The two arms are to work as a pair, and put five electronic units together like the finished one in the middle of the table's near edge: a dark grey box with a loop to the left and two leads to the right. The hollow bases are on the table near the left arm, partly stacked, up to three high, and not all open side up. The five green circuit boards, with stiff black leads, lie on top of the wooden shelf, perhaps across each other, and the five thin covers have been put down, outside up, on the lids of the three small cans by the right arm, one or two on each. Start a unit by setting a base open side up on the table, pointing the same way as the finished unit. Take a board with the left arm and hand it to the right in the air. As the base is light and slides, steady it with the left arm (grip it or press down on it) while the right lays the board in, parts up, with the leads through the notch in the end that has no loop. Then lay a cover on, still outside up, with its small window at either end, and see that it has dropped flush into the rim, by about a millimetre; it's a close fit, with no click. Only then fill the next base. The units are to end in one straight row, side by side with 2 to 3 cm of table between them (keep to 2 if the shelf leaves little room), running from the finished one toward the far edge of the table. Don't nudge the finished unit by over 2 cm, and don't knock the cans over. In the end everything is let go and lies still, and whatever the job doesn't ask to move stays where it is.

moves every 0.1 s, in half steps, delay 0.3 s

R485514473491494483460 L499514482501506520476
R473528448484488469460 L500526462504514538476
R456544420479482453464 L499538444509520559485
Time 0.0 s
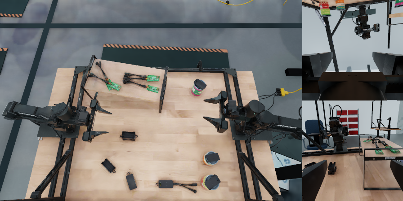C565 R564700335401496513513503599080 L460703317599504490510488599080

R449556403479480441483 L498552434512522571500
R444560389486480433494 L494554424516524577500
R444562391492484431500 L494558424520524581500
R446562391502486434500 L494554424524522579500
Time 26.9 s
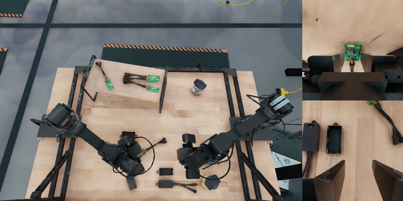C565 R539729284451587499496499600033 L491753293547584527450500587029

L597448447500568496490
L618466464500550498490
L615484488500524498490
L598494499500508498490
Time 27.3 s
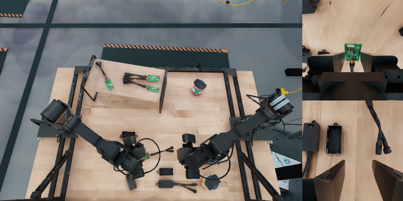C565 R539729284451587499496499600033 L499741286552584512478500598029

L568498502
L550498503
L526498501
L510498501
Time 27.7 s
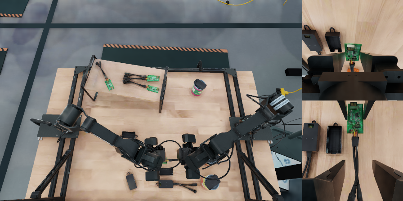C565 R539729284451587499496499600033 L518739283554584503494500600029

L502496500
L502496500
L502496500
hold
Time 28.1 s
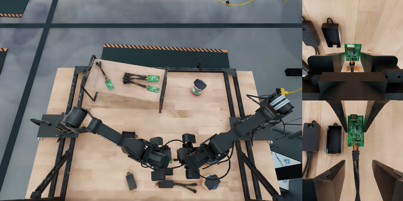C565 R539729284451587499496499600033 L524739283554584503493500600029

hold
L502496500
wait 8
R492518500498500502500
R482532497
R480540497498502504500
R482538497
R490532497
R496528500
R500516500500500500467
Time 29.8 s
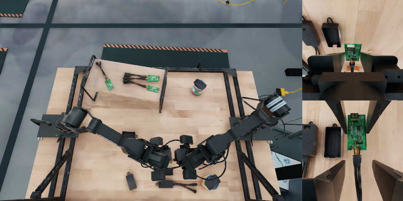C565 R536735283450586498496501600033 L524739283554584503494500600029

R500504500500500500467
R498500500500500500479
R498500500500500500489
R500500500500500500489
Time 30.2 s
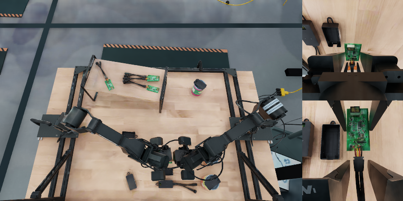C565 R536740283449586498497501600017 L524739283554584503494500600029

R500498500500500500489
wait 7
L500500498500500500521
L500498500500500500521
L500500500500500500518
hold
hold
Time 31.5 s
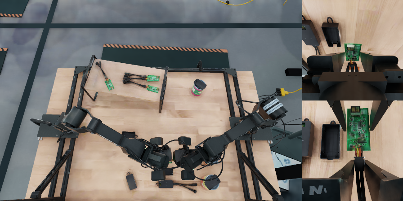C565 R536740283450586498497501600012 L524739283554584503494500600038

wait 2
L474498499
L446498499
L429510474
L426522452500502502500
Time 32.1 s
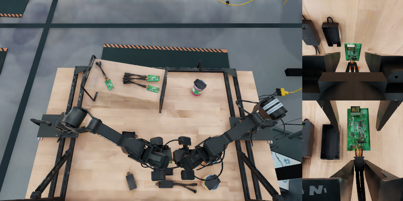C565 R535740283449586498497501600012 L523739284554584503494500600049

L461534440500502504500
L499542442500502504500
L528542463
L537540482
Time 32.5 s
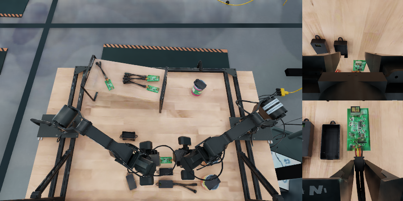C565 R535740283450586498497501600012 L512741279554584503494500600049

L538530496
L532526500
L516514499500502500460
L506504498498502500460
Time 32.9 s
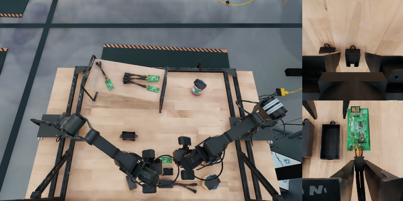C565 R536740283450586498497501600012 L515750271552585503494500600049

L502498498500500500464
L500498500500500500466
L500500500500500500466
L500500498500500500466
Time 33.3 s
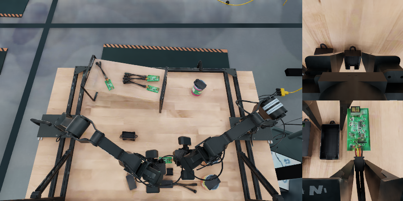C565 R536740283450586498497501600012 L518752271552585502495500600035

L500498500
L502494502
L500498504
L500502504
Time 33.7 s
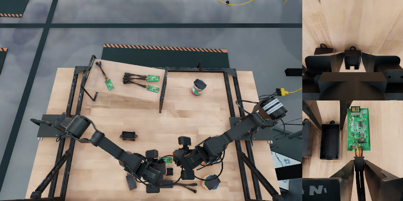C565 R536740283450586498497501600012 L518752271552585502495500600035

hold
hold
hold
hold
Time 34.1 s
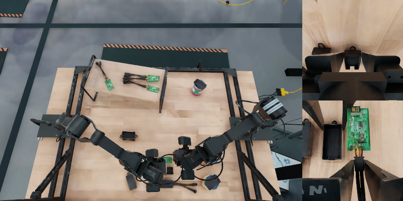C565 R536740283450586498497501600012 L518752272552585503495500600035

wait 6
R501514478
R502528456
R505536444
R505536446
R502532464
R501530482498500502490
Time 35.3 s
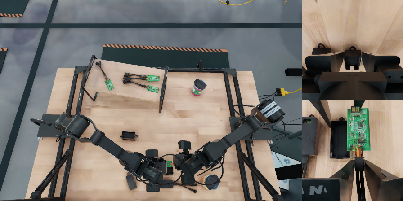C565 R536744278450586498496500600012 L518752272552585502495500600035

R500518494
R502508498
hold
hold
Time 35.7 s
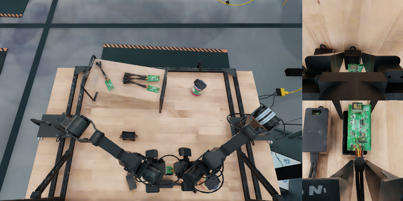C565 R537749272449586498497500600013 L518753271552586502495501600035

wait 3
R504502502505500484490
R506506506508498468490
R502506502505498478490
R502508500502500492490
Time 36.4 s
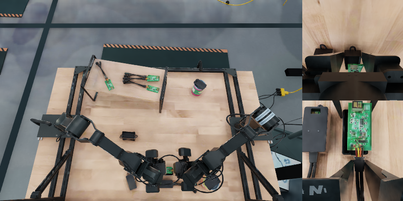C565 R536750272450586498497500600012 L518753271552586502495501600035

R502512502
R500500500
R500500500
R500500498
